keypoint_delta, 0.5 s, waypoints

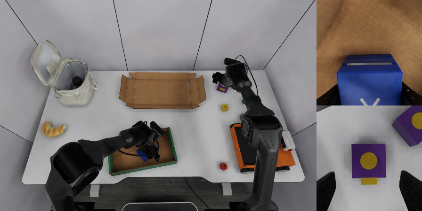R 337 784 564, 16 91 39, 92 0 -39, 75. L -46 834 237, 2 100 0, 72 -1 -70, 52. Camera 856, 0 87 49, 100 0 0

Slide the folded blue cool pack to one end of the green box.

R500500500496500502504500498 L535493484482500553523500459
